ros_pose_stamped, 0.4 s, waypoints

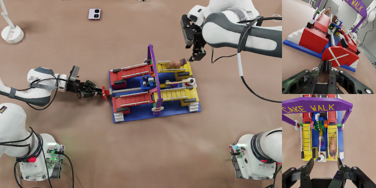R 393 -198 265, -7 18 -98, 99 14 -4, 66. L 291 251 33, -11 -93 -36, -85 -10 52, 17. Camera -94 15 1027, 35 1 -94, 1 -100 -1
right_pose: {position: {x: 0.3926, y: -0.1982, z: 0.2652}, orientation: {x: -0.653, y: -0.751, z: -0.047, w: 0.085}}
right_gripper: {position: 0.0659}
left_pose: {position: {x: 0.2909, y: 0.2510, z: 0.0326}, orientation: {x: 0.702, y: -0.432, z: 0.235, w: 0.515}}
left_gripper: {position: 0.0173}

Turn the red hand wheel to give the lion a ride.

right_gripper: {position: 0.0655}
left_pose: {position: {x: 0.3057, y: 0.2541, z: 0.0529}, orientation: {x: 0.704, y: -0.419, z: 0.250, w: 0.516}}
left_gripper: {position: 0.0000}
